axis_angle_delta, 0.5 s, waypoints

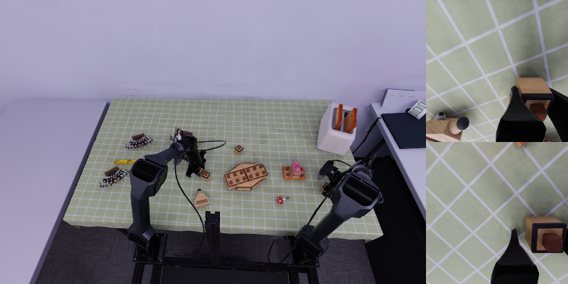R 247 -462 19, 10 13 -99, 74 -68 -1, 53. L 324 120 27, -6 -17 -98, 89 -45 3, 31. Camera -195 18 1016, 57 4 -82, 3 -100 -2

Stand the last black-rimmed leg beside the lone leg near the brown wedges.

right position: 0.3 0.4 -0.3; rotation: 0.30 -0.95 0.03 1.0; gripper: 5.4
left position: -0.7 -0.1 -0.9; rotation: 0.19 0.98 0.08 1.8; gripper: 0.0
